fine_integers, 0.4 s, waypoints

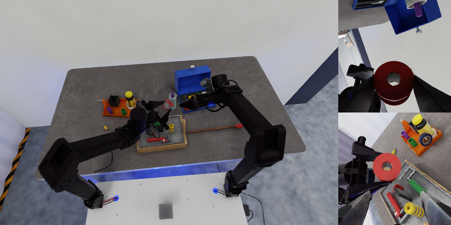R 340 -116 230, 14 90 -41, 63 -40 -66, 64. L 347 -37 216, 68 -71 -18, 73 63 28, 46. Camera -127 -16 881, 55 -4 -83, -8 -100 -1
33996,-11573,22992,-19523,-6071,-5795,6396,34653,-3674,21564,9207,15127,-3727,4597

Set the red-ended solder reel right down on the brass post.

34448,-9520,24298,-19133,-5266,-5985,6418,34639,-3685,21558,9186,15111,-3741,74
